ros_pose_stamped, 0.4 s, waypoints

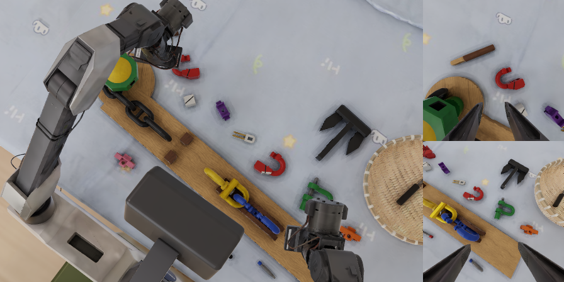R 278 -214 159, 21 7 -98, 47 -88 4, 71. L 423 292 102, 7 0 -100, 42 -91 3, 35. Camera 167 -38 1190, 15 11 -98, 58 -82 0
right_pose: {position: {x: 0.2777, y: -0.2145, z: 0.1594}, orientation: {x: -0.964, y: -0.242, z: -0.111, w: 0.009}}
right_gripper: {position: 0.0707}
left_pose: {position: {x: 0.4232, y: 0.2916, z: 0.1016}, orientation: {x: 0.976, y: 0.213, z: 0.034, w: 0.007}}
left_gripper: {position: 0.0348}

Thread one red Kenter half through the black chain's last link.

right_pose: {position: {x: 0.2800, y: -0.2876, z: 0.1873}, orientation: {x: -0.983, y: -0.079, z: -0.167, w: 0.012}}
right_gripper: {position: 0.0715}
left_pose: {position: {x: 0.4577, y: 0.2881, z: 0.0752}, orientation: {x: 0.965, y: 0.261, z: 0.004, w: 0.000}}
left_gripper: {position: 0.0355}
